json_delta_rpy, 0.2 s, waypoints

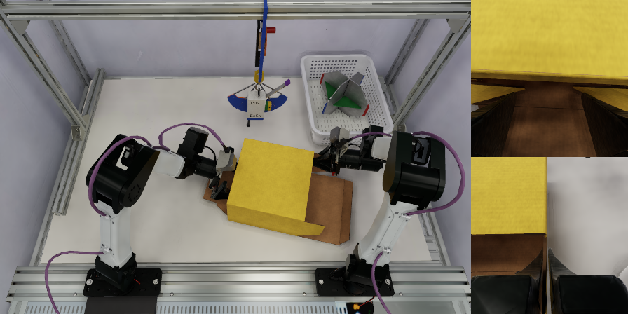R 348 -222 69, 24 96 -17, 97 -24 -2, 2. L 287 -2 34, -17 -93 -33, -98 17 2, 83. Camera -167 1 954, 51 1 -86, 0 -100 -1

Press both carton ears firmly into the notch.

{"right": {"position": {"x": -0.7, "y": 1.2, "z": -4.4}, "rotation": {"roll": -1.2, "pitch": 0.0, "yaw": 0.8}, "grip": 0.00}, "left": {"position": {"x": -1.4, "y": -7.0, "z": 8.6}, "rotation": {"roll": -1.5, "pitch": -0.3, "yaw": -1.8}, "grip": 1.00}}
